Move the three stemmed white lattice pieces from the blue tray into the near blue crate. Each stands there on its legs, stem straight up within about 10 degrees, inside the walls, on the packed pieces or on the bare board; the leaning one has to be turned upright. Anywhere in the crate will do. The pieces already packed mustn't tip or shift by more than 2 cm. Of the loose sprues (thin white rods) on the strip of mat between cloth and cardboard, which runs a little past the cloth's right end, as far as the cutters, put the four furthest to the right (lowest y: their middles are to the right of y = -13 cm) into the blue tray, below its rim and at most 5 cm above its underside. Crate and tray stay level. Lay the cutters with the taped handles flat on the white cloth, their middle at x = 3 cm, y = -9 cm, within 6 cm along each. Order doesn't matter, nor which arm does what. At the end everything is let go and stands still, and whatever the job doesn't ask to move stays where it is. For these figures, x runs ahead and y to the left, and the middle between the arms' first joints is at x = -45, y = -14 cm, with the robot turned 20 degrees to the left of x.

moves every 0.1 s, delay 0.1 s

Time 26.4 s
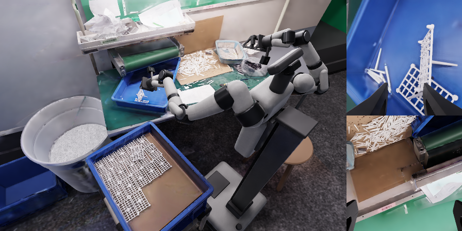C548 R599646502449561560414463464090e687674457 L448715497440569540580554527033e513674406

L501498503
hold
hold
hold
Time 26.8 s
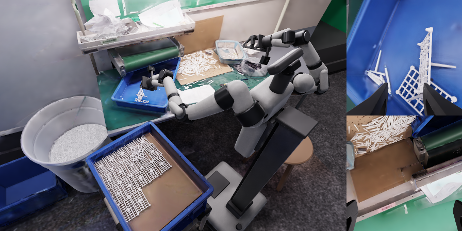C548 R599646502449561560414463464090e687674457 L448714498440569540580554526033e513674406

hold
L501504501498502501500
L500507503497504502500
L499513505494507504500
L498516505492509505500
L499519508492511506500
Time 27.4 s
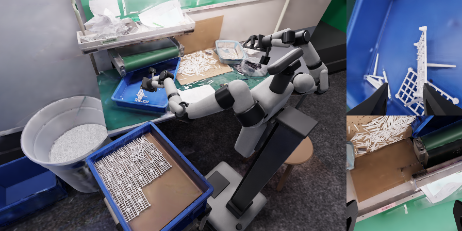C548 R599646502449561560414463464090e687674457 L448719500441570540580558517033e513672408

L497520509492511506500
L495520509493508504500
L494519510495506503500
L494514511498503502500
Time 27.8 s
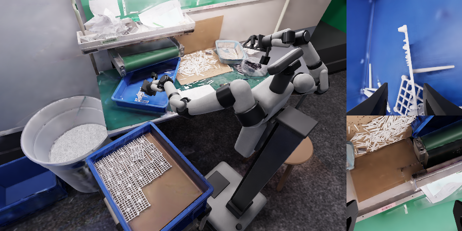C548 R599646502449561560414463464090e687674457 L447728503441570540576565499033e515670412

L494513510
L495509507
L498506507
L500503505501501499467
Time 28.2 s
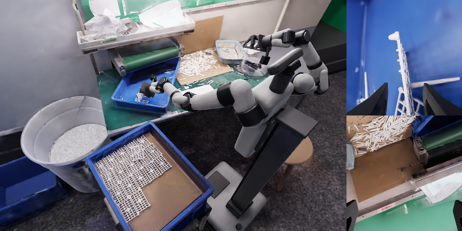C548 R599646502449561560414463464090e687674457 L444733505441570540575566497033e519669420

L500500502501500499467
L500499500500500500480
L500500499500499500495
L500500499500499500495
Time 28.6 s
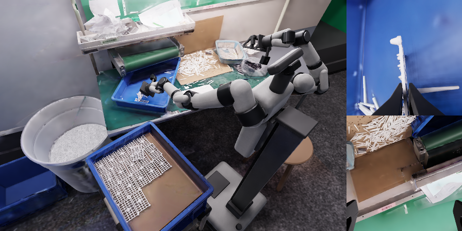C548 R599646502449561560414463464090e687674457 L444733506441570541575566496005e520668422

L499500498500499500495
L499497499
L499493499
L499485498
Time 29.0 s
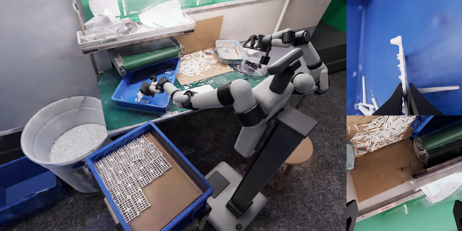C548 R599646502449561560414463464090e687674457 L444733506442570541576565496005e520668421

L498477499
L496474499
L496475498
L498482497
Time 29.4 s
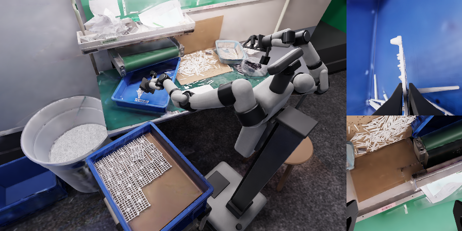C548 R599646502449561560414463464090e687674457 L444725507441570541575566497005e517666418

L498487498
L498494498
L499497498
hold
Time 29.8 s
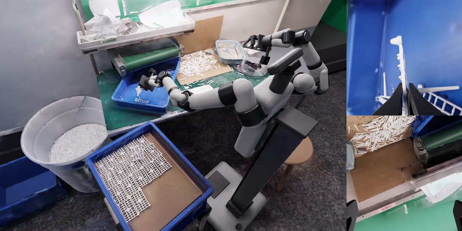C548 R599646502449561560414463464090e687674457 L444721506441569541575566497005e516664417

hold
hold
hold
hold
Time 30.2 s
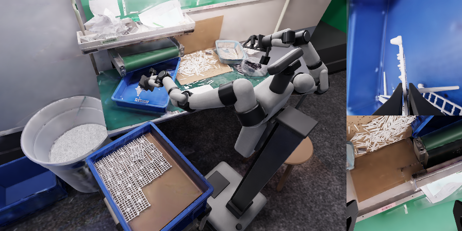C548 R599646502449561560414463464090e687674457 L444721506441570541575566497005e516664416

hold
hold
L499496497502499499495
L499494493503497498495
L496489485505493498495
